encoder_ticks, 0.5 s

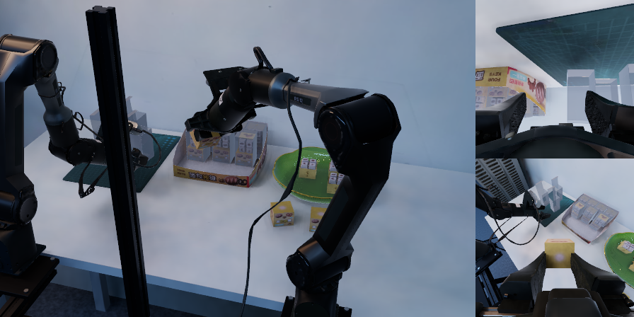R joints 48 72 -55 -3 33 7, 237 -31 247, 44 51 -74, 71 -70 -7, 39. L joints -4 107 -26 14 -48 -7, 381 223 64, 81 -25 -54, 28 96 -2, 68. Camera -732 -358 803, 82 23 -52, 26 -96 0
2594,2862,1418,2019,2424,2126,39,1997,3266,1754,2209,1507,1971,68

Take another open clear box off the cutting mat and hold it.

2594,2862,1416,2019,2424,2126,29,2047,3326,1765,2196,1372,2005,69
